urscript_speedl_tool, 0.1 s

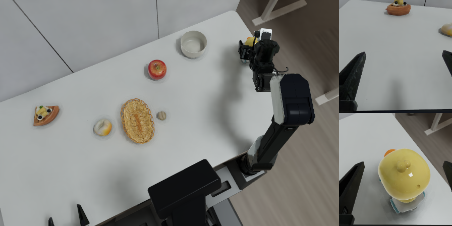R 335 811 554, 8 43 90, 100 1 -10, 92. L -332 808 -80, -41 11 90, 90 -11 42, 92. Camera 901, 0 95 31, 100 0 0

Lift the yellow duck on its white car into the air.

speedl(in_tool([0.000, 0.000, 0.000, 0.00, 0.00, 0.00]), a=5) # right
rq_move(9) # right
speedl(in_tool([0.000, 0.000, 0.000, 0.00, 0.00, 0.00]), a=5) # left
rq_move(0) # left
